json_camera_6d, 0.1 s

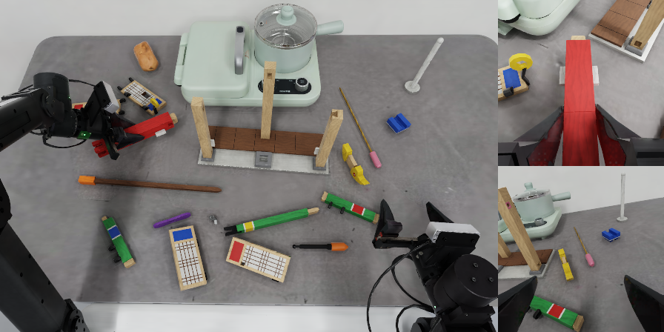R 299 78 631, -6 -73 68, 98 7 16, 91. L -264 -78 777, 63 5 77, 47 77 -43, 28. Camera 702, 0 -49 -87
{"right": {"position": [0.299, 0.078, 0.631], "rotation": [0.165, -0.678, -0.716, 0.985, 0.073, 0.158], "gripper": 0.091}, "left": {"position": [-0.264, -0.078, 0.777], "rotation": [0.617, -0.634, -0.465, 0.468, 0.771, -0.431], "gripper": 0.028}}

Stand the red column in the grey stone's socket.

{"right": {"position": [0.299, 0.078, 0.631], "rotation": [0.165, -0.678, -0.716, 0.985, 0.073, 0.158], "gripper": 0.091}, "left": {"position": [-0.255, -0.057, 0.719], "rotation": [0.643, -0.616, -0.455, 0.451, 0.785, -0.426], "gripper": 0.015}}
